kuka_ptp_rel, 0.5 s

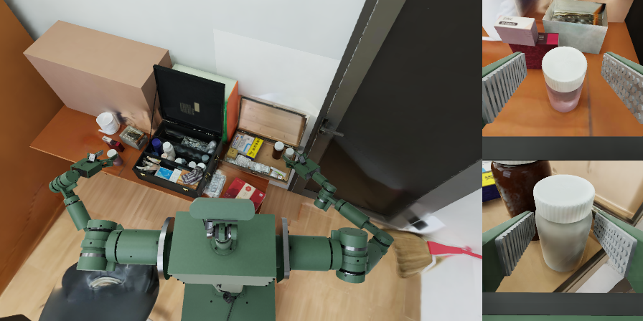R joints 122 -50 26 85 5 -15 -132, 608 -305 51, 76 44 -47, 50 -87 0, 59. L joints -94 -70 54 -102 -53 76 42, 538 654 109, 79 -21 -57, -26 -97 -1, 72. Camera -178 -44 1395, 48 0 -88, 3 -100 2

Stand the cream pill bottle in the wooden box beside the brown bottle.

R: PTP_REL {A1 -5.81, A2 7.86, A3 3.86, A4 10.87, A5 -1.27, A6 -1.90, A7 1.30}
R: GRIP(60.2)
L: PTP_REL {A1 -0.34, A2 -0.99, A3 1.06, A4 2.44, A5 0.69, A6 -2.28, A7 1.78}
L: GRIP(74.1)
